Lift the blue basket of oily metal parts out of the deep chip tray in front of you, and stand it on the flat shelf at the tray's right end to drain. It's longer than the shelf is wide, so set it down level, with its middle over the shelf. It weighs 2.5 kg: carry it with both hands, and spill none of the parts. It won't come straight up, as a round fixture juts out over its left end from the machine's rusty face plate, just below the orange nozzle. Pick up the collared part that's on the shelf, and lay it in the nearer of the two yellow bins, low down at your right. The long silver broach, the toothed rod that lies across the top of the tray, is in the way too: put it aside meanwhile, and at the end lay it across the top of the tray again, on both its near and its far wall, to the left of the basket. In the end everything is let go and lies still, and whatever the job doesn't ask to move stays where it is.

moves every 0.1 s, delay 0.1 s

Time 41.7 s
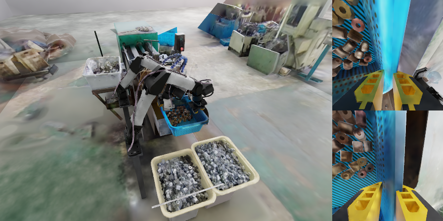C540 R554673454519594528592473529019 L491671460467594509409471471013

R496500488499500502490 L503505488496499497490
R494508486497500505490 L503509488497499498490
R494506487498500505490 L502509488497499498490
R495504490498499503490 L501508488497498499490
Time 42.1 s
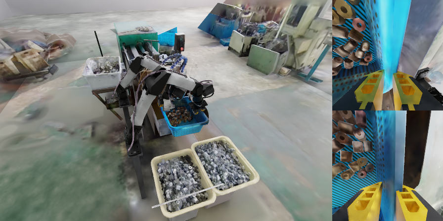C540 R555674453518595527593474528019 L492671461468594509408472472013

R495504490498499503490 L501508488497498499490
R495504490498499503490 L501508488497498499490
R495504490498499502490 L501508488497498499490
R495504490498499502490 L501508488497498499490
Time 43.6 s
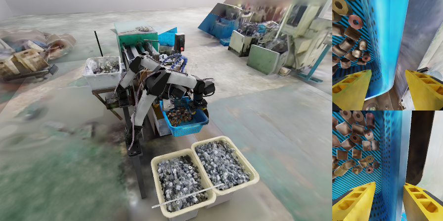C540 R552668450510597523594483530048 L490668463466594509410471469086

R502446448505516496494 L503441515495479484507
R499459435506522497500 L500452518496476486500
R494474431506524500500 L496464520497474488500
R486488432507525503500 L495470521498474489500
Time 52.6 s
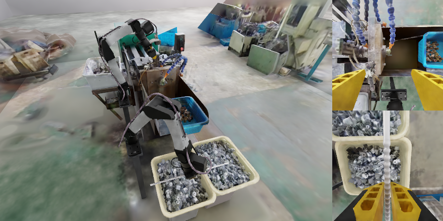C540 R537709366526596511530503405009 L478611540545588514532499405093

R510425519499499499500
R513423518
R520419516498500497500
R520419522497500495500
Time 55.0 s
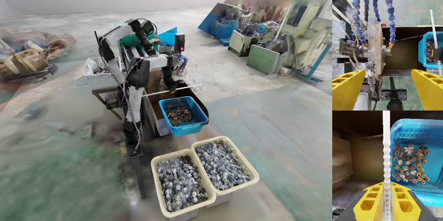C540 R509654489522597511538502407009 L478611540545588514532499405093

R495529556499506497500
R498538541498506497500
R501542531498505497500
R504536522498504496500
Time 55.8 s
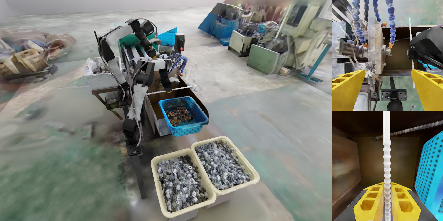C540 R506669507523597511534502406009 L478611540545588514532499405093

R505510503497501497500
R505510502497501497500
R504510502497501497500
R504508503498501498500
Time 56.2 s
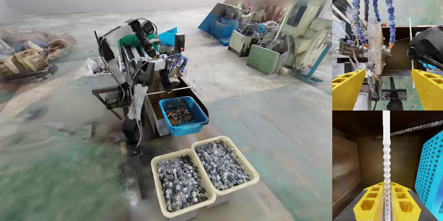C540 R506671507524597509533500406009 L478611540545588514532499405093

R503503504
R502500503
hold
R501500500500500499540
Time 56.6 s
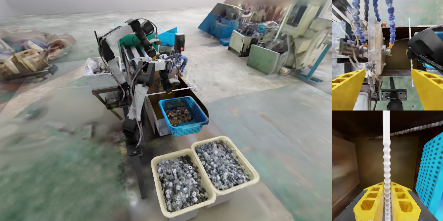C540 R506672508525597508533500406009 L478611540545588514532499405093

R501500500500500499540
R499501499499500500528
R497502499499500501508
R498492501
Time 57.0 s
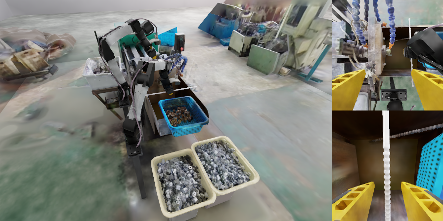C540 R507671509527596509532499405055 L478611540545588514532499405093

R499483501
R502466497
R502456492
R502453475
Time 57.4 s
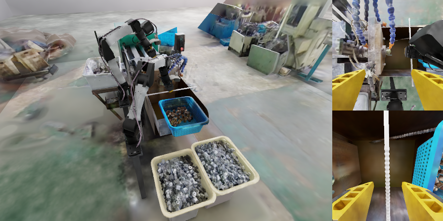C540 R507662507526596506532497405055 L478611540545588514532499405093

R504450461
R503445449
R504441442
R502454450
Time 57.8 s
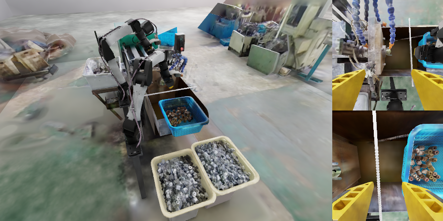C540 R508646496528596507531498405055 L478611540545588514532499405093

R499468459500497502500
R497487474499497503500
R497497483498497504500
R496501488499497504500
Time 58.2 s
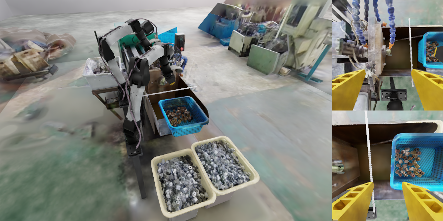C540 R508637488529595509531499405055 L478611540545588514532499405093

R497501489499498503500
R497500489499498503500
R498499490500499503500
R498498492
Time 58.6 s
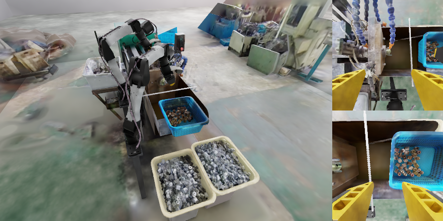C540 R508638487527596508532498405055 L478611540545588514532499405093

R498497495
R498498498
hold
hold
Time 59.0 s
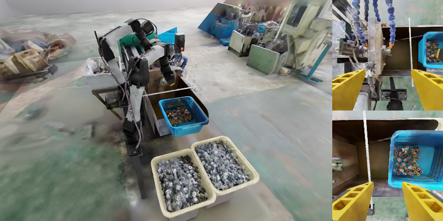C540 R508637486526596509533500406055 L478611540544588514532499405093

hold
hold
hold
hold
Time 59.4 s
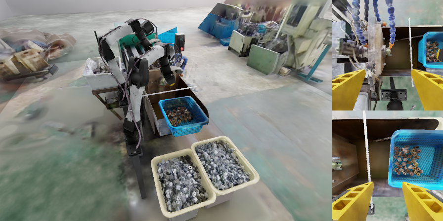C540 R508637486526596509533500406055 L478611540544588514532499405093

hold
hold
hold
hold
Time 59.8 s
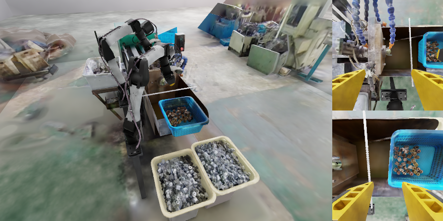C540 R508637486526596509533500406055 L478611540544588514532499405093

hold
hold
hold
hold
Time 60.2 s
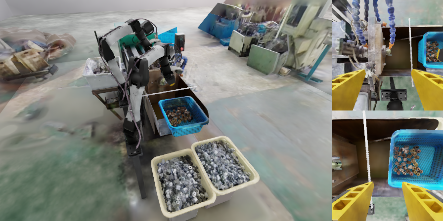C540 R508637486526596509533500406055 L478611540544588514532499405093

done
